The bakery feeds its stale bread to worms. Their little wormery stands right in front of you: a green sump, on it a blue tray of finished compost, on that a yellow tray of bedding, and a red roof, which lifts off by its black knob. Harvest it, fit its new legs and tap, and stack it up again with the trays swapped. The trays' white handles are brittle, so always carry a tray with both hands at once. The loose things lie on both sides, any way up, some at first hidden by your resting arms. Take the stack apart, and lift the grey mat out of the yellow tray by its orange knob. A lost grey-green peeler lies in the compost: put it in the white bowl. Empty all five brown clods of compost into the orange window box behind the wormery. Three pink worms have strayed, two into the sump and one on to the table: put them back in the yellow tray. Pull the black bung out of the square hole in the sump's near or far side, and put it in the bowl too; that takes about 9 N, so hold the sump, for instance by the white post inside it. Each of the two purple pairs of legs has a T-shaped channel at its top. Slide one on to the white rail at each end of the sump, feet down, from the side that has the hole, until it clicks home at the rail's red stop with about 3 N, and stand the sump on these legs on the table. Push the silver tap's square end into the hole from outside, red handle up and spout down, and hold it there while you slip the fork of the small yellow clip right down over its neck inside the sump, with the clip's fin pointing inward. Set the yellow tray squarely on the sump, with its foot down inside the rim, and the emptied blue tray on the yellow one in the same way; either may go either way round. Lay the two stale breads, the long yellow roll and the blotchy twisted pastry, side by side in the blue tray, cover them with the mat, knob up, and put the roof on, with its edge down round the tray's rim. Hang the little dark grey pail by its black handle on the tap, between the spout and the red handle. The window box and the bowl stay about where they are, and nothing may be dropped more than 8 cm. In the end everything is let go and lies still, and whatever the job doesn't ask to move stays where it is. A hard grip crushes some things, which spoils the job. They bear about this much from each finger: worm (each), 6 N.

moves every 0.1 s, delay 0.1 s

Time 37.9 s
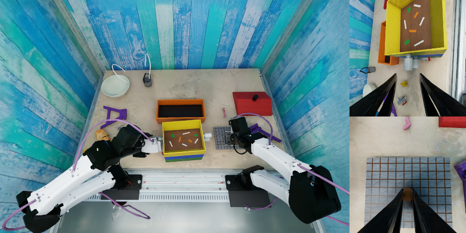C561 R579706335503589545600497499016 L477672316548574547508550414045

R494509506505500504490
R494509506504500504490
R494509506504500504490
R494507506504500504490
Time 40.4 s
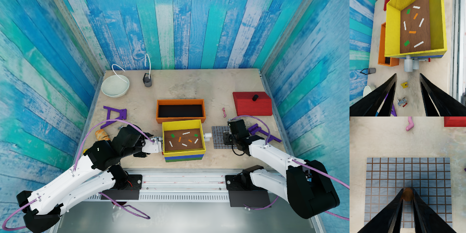C561 R577710336500587550600500499020 L478673316549573547507550414045

R501495497499500500523 L502503501
R501488497 L502501502
R501475489 L501498502
R501463484 L501497501
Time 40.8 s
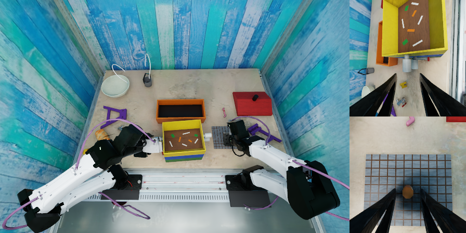C561 R577710334500588548600501499043 L478674316547575546506549413045

R501466488 L501497501
R498472491501494497500 L502497501
R496482491501487494500 L501497501
R492480491504480492500 L501497501
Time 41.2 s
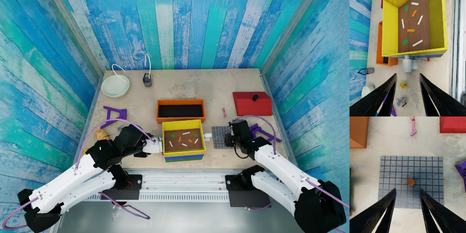C561 R575702331497587550600502504043 L478674316548575546506549413045

R490474495507476491500 L501498501
R488473496508474491500 L501498501
R488473496508473490500 L500498501
R487472497508472491500
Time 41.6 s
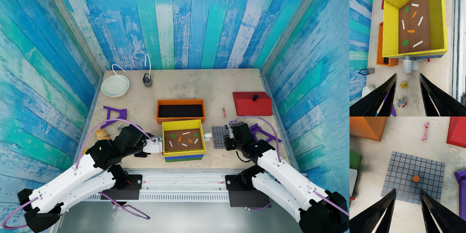C561 R572698328491584554596494526043 L478674316548575546506550413045

R486471497509471491500
R485471497509471491500
R484471495509470491500
R484471495509470492500
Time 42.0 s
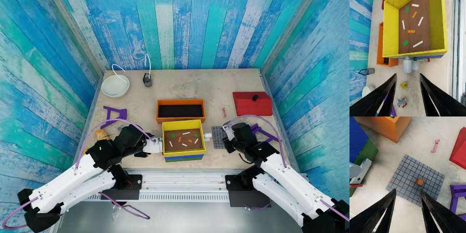C561 R567693327483581555586485549043 L478674316548575546506550413045

R485470495510470492500
R484470495510470492500
R483470495510470492500
R483470494510470492500
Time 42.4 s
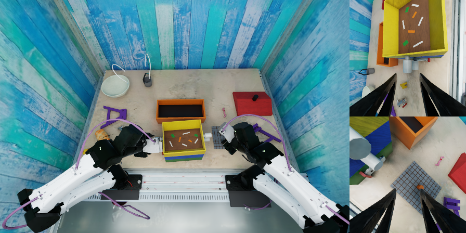C561 R563688325473579555569476569043 L478674316548575546506550413045

R484470494510470493500
R484470493511470493500
R483470493511470493500
R483470493511469493500
